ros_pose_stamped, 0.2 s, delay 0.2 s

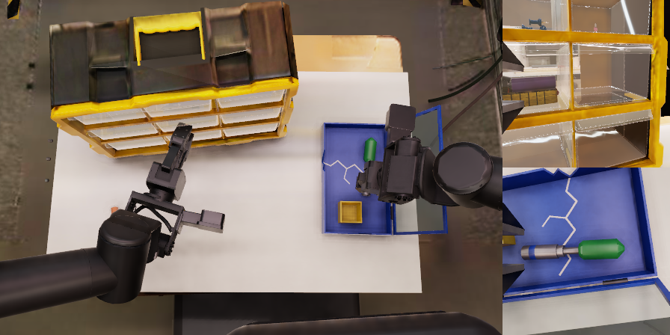R 289 -202 70, -1 0 -100, -18 -98 0, 29. L 382 175 158, 95 -29 -14, -14 5 -99, 29. Camera 164 49 975, 18 0 -98, -1 -100 0
right_pose: {position: {x: 0.2889, y: -0.2023, z: 0.0701}, orientation: {x: 0.996, y: -0.093, z: -0.003, w: 0.001}}
right_gripper: {position: 0.0293}
left_pose: {position: {x: 0.3817, y: 0.1747, z: 0.1579}, orientation: {x: -0.447, y: 0.610, z: -0.526, w: 0.389}}
left_gripper: {position: 0.0295}

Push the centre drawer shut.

right_pose: {position: {x: 0.2891, y: -0.2024, z: 0.0701}, orientation: {x: 0.996, y: -0.093, z: -0.002, w: 0.002}}
right_gripper: {position: 0.0303}
left_pose: {position: {x: 0.3853, y: 0.1749, z: 0.1578}, orientation: {x: -0.447, y: 0.610, z: -0.526, w: 0.389}}
left_gripper: {position: 0.0294}
